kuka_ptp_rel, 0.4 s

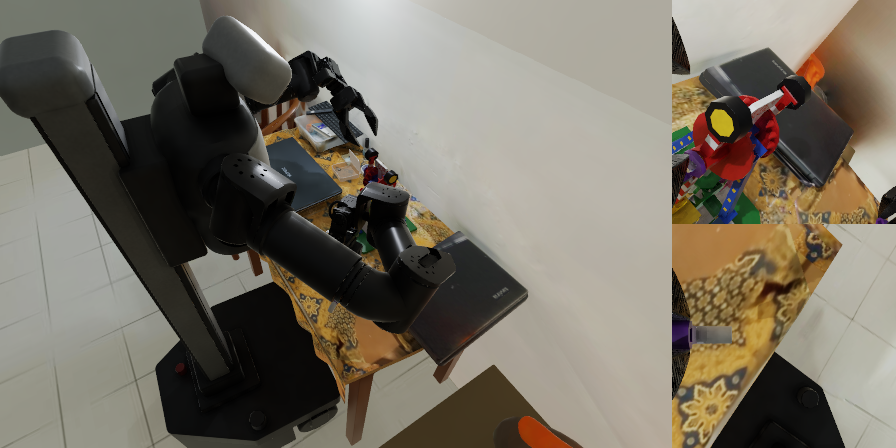R joints -73 -58 98 -124 18 -58 90, 181 -225 91, -22 -18 -96, -60 80 -1, 19. L joints -27 44 -16 -97 8 -17 -79, 459 124 264, 7 -86 -51, -74 30 -60, 55. Camera -62 -707 959, 30 60 -74, 89 -45 0

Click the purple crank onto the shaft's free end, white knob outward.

R: PTP_REL {A1 -6.38, A2 -0.98, A3 3.20, A4 -2.61, A5 -4.25, A6 1.07, A7 0.50}
R: GRIP(0.0)
L: GRIP(54.9)
